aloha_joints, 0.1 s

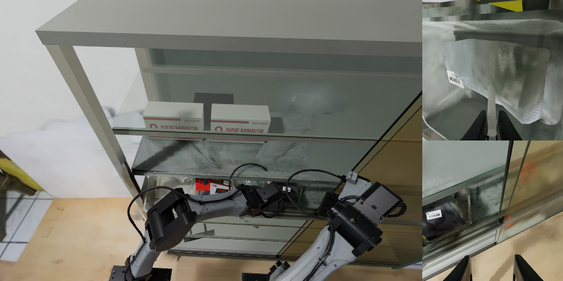R joints -52 52 74 -71 -18 -20, 174 -369 291, 63 -30 -72, -43 -91 0, 32. L joints -63 118 90 -37 -29 34, 291 -161 83, 60 -11 -79, -80 -3 -60, 9. Camera -123 -14 877, 66 2 -75, 5 -100 1
[-1.096, 2.054, 1.565, -0.646, -0.503, 0.597, 0.10, -0.912, 0.911, 1.297, -1.240, -0.319, -0.354, 0.32]

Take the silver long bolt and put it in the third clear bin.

[-1.099, 2.064, 1.596, -0.699, -0.512, 0.609, 0.03, -0.913, 0.900, 1.293, -1.253, -0.329, -0.355, 0.32]
